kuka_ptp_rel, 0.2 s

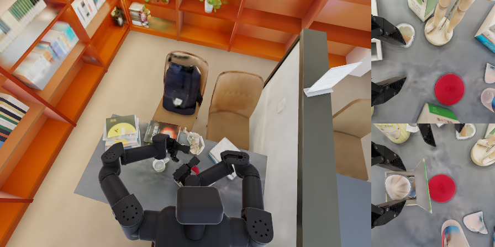R joints -72 -9 109 -125 -163 -71 -75, 224 60 85, 0 0 -100, -64 -77 0, 65. L joints -68 44 -95 -105 13 42 -50, 393 104 26, -6 -27 -96, -98 21 1, 72. Camera 79 45 1292, 41 3 -91, 9 -100 1

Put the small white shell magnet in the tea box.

R: PTP_REL {A1 0.08, A2 -0.16, A3 0.32, A4 -0.79, A5 0.26, A6 -0.79, A7 -0.01}
R: GRIP(55.9)
L: PTP_REL {A1 1.54, A2 -0.61, A3 2.25, A4 7.28, A5 2.10, A6 -10.28, A7 -0.90}
L: GRIP(73.0)
